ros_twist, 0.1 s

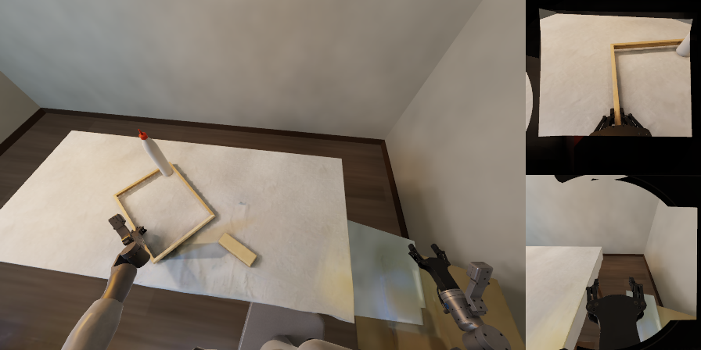R 471 -324 216, 92 29 -26, 29 -96 -4, 72. L 268 791 22, 40 67 -63, 86 -51 0, 12. Camera 143 142 942, 53 16 -84, 29 -96 -1

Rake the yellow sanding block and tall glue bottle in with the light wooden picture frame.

right_twist: {linear: {x: 0.000, y: 0.000, z: 0.000}, angular: {x: 0.00, y: 0.00, z: 0.00}}
right_gripper: {position: 0.072}
left_twist: {linear: {x: -0.129, y: 0.006, z: -0.001}, angular: {x: 0.00, y: 0.00, z: 0.00}}
left_gripper: {position: 0.000}
